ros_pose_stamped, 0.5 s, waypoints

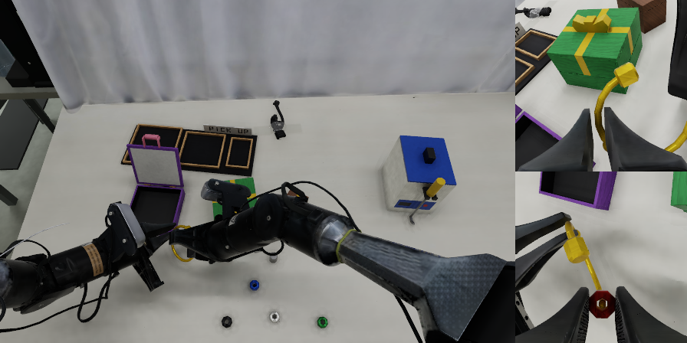R 284 131 88, 5 62 -79, 16 -78 -60, 17. L 319 190 82, 61 -63 -48, -78 -58 -23, 4. Camera 75 18 655, 56 3 -83, 5 -100 0
right_pose: {position: {x: 0.2840, y: 0.1308, z: 0.0877}, orientation: {x: -0.943, y: -0.069, z: -0.052, w: 0.323}}
right_gripper: {position: 0.0173}
left_pose: {position: {x: 0.3190, y: 0.1905, z: 0.0822}, orientation: {x: 0.741, y: -0.438, z: 0.490, w: 0.137}}
left_gripper: {position: 0.0043}

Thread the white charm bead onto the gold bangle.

right_pose: {position: {x: 0.2869, y: 0.1229, z: 0.0966}, orientation: {x: -0.941, y: -0.068, z: -0.052, w: 0.328}}
right_gripper: {position: 0.0277}
left_pose: {position: {x: 0.3191, y: 0.1904, z: 0.0824}, orientation: {x: 0.742, y: -0.438, z: 0.489, w: 0.134}}
left_gripper: {position: 0.0000}
